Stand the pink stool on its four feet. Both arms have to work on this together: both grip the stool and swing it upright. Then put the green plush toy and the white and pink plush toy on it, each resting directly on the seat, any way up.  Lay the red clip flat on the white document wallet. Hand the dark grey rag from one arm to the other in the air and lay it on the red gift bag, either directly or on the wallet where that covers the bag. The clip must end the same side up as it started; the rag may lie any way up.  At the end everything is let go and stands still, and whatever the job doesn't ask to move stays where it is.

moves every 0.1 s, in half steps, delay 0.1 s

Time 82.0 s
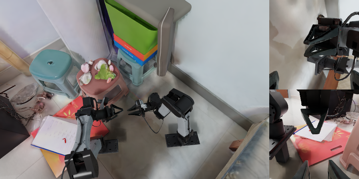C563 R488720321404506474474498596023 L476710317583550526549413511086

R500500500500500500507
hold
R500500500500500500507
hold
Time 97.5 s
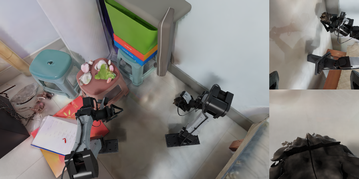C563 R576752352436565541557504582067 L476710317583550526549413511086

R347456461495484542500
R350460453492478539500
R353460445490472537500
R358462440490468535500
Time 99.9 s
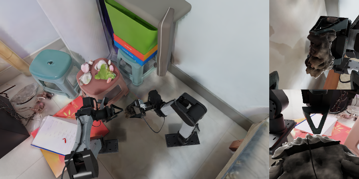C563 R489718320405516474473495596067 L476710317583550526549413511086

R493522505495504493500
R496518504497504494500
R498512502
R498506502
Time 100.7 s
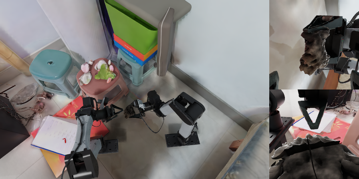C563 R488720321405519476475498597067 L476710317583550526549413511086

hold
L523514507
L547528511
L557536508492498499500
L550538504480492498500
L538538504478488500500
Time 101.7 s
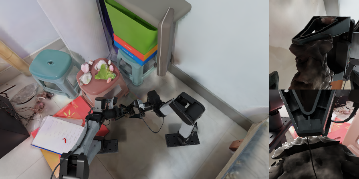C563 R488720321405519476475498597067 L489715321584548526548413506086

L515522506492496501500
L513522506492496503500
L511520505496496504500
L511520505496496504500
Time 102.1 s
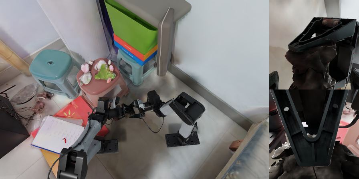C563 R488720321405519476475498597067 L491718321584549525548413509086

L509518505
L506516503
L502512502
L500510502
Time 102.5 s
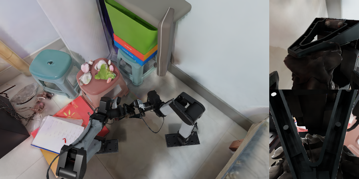C563 R488720321405519476475498597067 L493719322583550525548413511086

L500508502
L500508502
L500508502
L500506502
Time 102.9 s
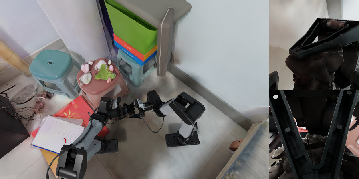C563 R488720321405519476475498597067 L493720322583550525549413511086

hold
hold
L500500500502500500495
L500500500500500500495
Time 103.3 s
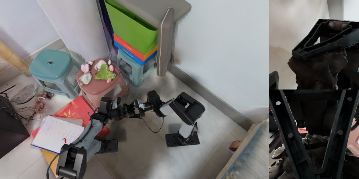C563 R488720321405519476475498597067 L493720322583550526549414511084

L500500500500500500493
L500500500500500498493
L500500500500500500493
L500500498500500500493
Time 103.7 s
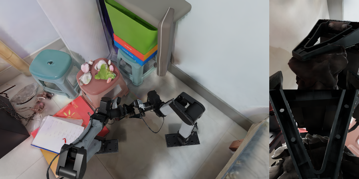C563 R488720321405519476475498597067 L493720322583550526549414511074

L500500498500500500493
L500500498500500500493
L500500500500500500493
L500500500500500500493
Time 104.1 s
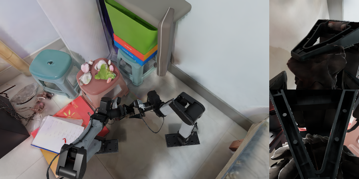C563 R488721321405519475474498597067 L493720322583550526549413511064

L500500500500500500493
L500500500500500500493
L500500500500500500493
L500502500500500500493
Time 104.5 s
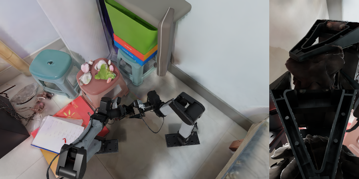C563 R488721321405519475474498597067 L493720322583550526549413511054

L498502500500500500493
L498502500500500502493
L498504500500500502493
L498502500500500502493
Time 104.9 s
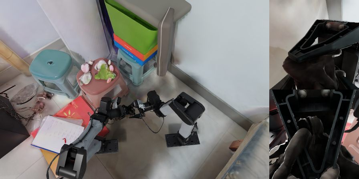C563 R488721321405519475474498597065 L493720322583550526549413511045

L498502502500500500493
R500498500500500500507 L498502502500500500493
L500500500500500500493
L502500500500500500493
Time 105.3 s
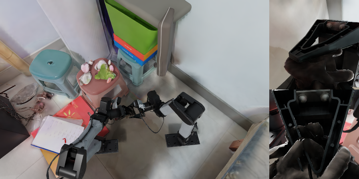C563 R488721321405519475474498597065 L493720322583550525549413510036

L500502500500500500493
L500502502500498500493
L500502500500498500493
L500502500500498500493
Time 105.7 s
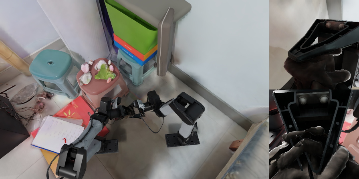C563 R488721321405519475475498597065 L493720322583549525549413510031

L498502502500498502493
L498502502498498502493
L498500500500498500493
L500500500500500500506
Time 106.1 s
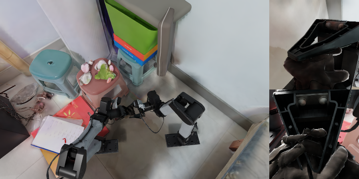C563 R488721321405520476475498597065 L493720322583549525548413510028

hold
hold
hold
hold
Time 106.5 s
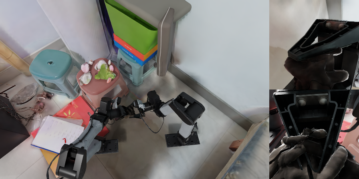C563 R488721321405520476475498597065 L493720322583549525548413510028

hold
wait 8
R500498500500500502533
R500496500500500502533
R502506502498502498516
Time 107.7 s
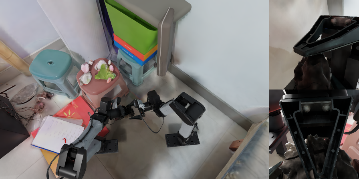C563 R488719320405517473472496596097 L492721322582551527550414511028

R501516506496504496500 L502494498
R501516506496506496500 L502494496
R499514506496506496500 L504494496
R500514504496504496500 L504494496
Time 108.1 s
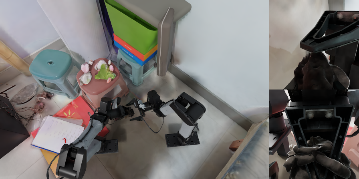C563 R488718320405517473472496596097 L492721322582551527550414511027

R501514506496504496500 L504494498
R506514505496504496500 L502494498
R509510505 L500494498
R531504508 L481482494
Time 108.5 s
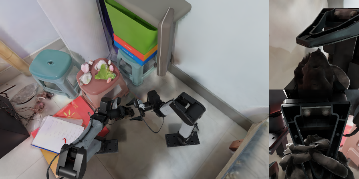C563 R488719320405518474473497596097 L493721322583550525549414510027

R555498514 L461472490
R565486511 L448450496510500499500
R564478505509496507500 L449432502521504496500
R555480496511492507500 L434440515525498507500
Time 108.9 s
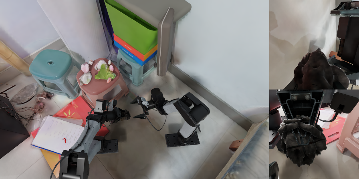C563 R496720326405521478478503598097 L484720317581554523550416523027

R549484489509490507500 L417454527530490517500
R540482488511490509500 L406474534529482529500
R531480489513490509500 L400490535526480539500
R521482488513490509500 L392508528515478548500
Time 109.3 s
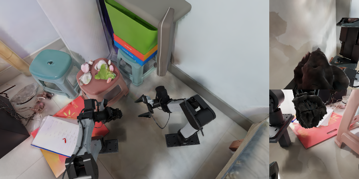C563 R503720326405521477478505597097 L470716319573559535554420525027

R513480491513492509500 L385518521506476551500
R507478493513494509500 L376526514496478554500
R505480492509494509500 L370530510490478553500
R505482492507494509500 L361536503482482552500
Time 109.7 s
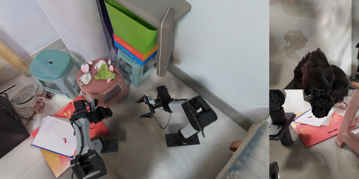C563 R504719325405521476476502597097 L453720321552574543566433535027

R505484492507494507500 L354540494476484552500
R505484494507496507500 L348542491470490549500
R503488494505496507500 L345546487467494547500
R502492496 L341546486469502545500
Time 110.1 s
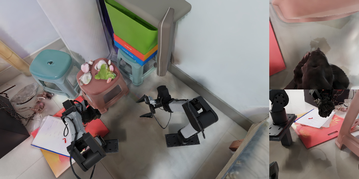C563 R504717325405519476475498597097 L432728321534588534572453551027

R503500494 L339546486469506541500
R502502496 L338548488472512539500
R502504496 L341548486472514537500
R502504498 L341550482474516535500
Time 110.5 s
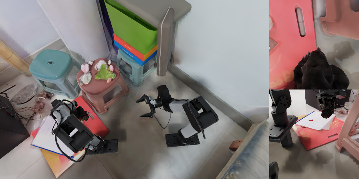C563 R504716325405518475474497596097 L409737320522596520578471555027

R502504498 L341550480474516533500
R502504498 L348552477474516533500
L354554476474516531500
L382550475479514528500
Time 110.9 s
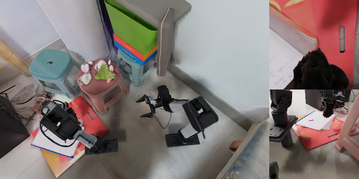C563 R505717325405518475474498597097 L387746318511599509585486551027

L404548475481510524500
L438540479486506517500
L457538485489502513500
L471530489493500511500
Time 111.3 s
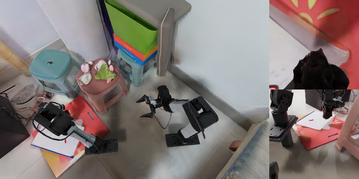C563 R505717325405518475474498597097 L378755316504600504588495548027

L477526489493500509500
L486522484491498505500
L492522481492498503500
L492516483492498503500
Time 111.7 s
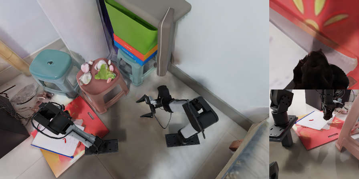C563 R505717325405518475474498597097 L376757317502600504588496547027

L492512483492498503500
L492510483492498503500
L492510483492498503500
L492508483492498503500
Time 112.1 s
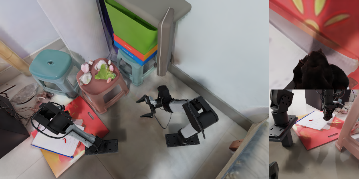C563 R505717325405518475474498597097 L376758317502600504588496547027

L492508483492496503500
L492506485494498503500
L493504489
L496502496
hold
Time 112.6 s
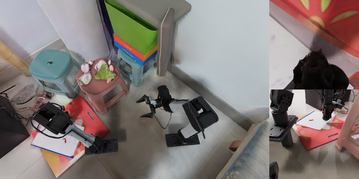C563 R505717325405518475474498597097 L375758315501600501588499548027

hold
hold
hold
L502500500500500500540
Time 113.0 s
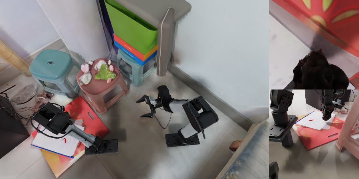C563 R505717325405518475474498597097 L375759315500600501588499548027

L502500500500500500540
L502500500500500500540
L502500500500500500530
L500500502500500500518
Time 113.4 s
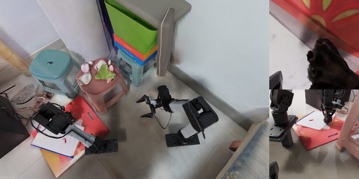C563 R505717325405518475474498597097 L375759315501600501588499548091

hold
hold
hold
hold
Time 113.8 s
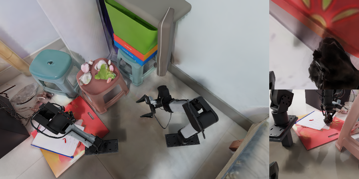C563 R505717325405518475474498597097 L375759315501600501588499548095

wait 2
L498482500
L498466500
L496444502
L487422509503500506500
L476394515507500511500
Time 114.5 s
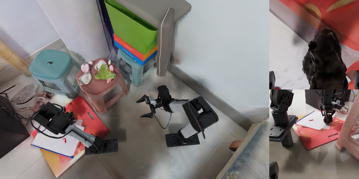C563 R505717325405518475474498597097 L378756313506600497588496548095

L472376517509500513500
L474366515509500513500
L478364514509500513500
L481402512509500513500
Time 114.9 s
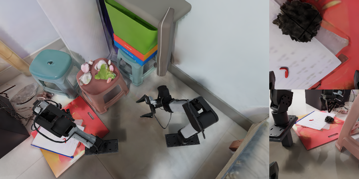C563 R505717325405518475474498597097 L377739314505600498588496548095

L481438510509500513500
L489466505505500507500
L494474503504500504500
L491472505503500506500
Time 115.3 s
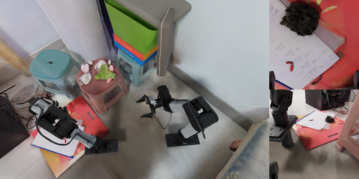C563 R505717325405518475474498597097 L376735315503600499588498548095

L489472505503500506500
L492476503503500506500
L494482503503500506500
L496488502
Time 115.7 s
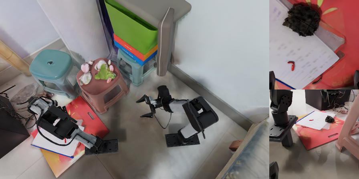C563 R505717325405518475474498597097 L375732315501600501588499548095

L498496500
hold
hold
hold
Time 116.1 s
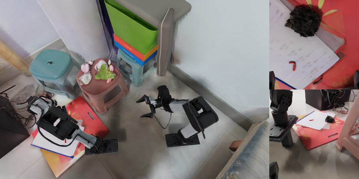C563 R505717325405518475474498597097 L375731315500600501588500548095

hold
hold
hold
hold
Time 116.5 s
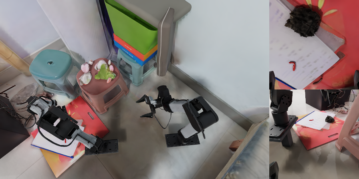C563 R505717325405518475474498597097 L375731315500600501588500548095

hold
hold
hold
hold
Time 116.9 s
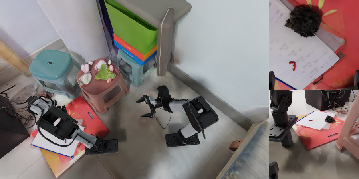C563 R505717325405518475474498597097 L375731315500600501588500548095

hold
hold
hold
hold
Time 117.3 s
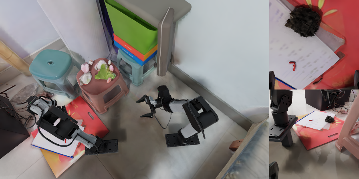C563 R505717325405518475474498597097 L375731315500600501588500548095

done
